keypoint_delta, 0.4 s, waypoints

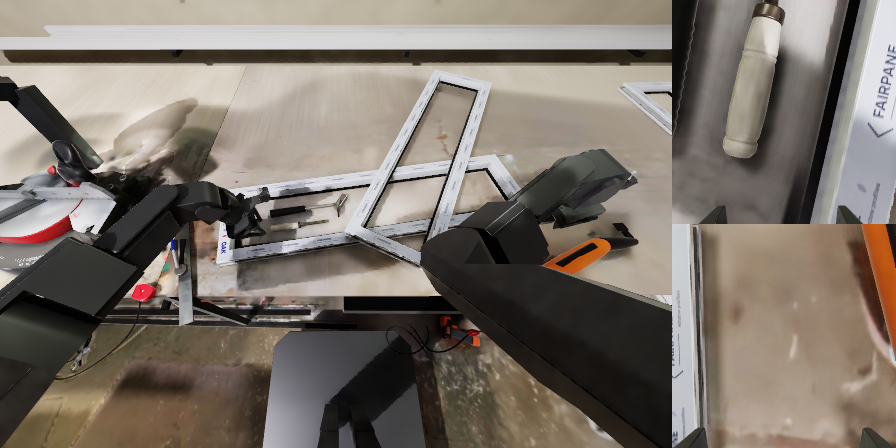R 522 464 290, 33 94 6, 16 0 -99, 59. L -211 539 302, 38 91 15, 38 -1 -92, 43. Base. Camera 626, 0 87 50, 100 0 0

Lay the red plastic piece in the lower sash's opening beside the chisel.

R500500500499500504501500496 L393483395501501552446502523 B500500500
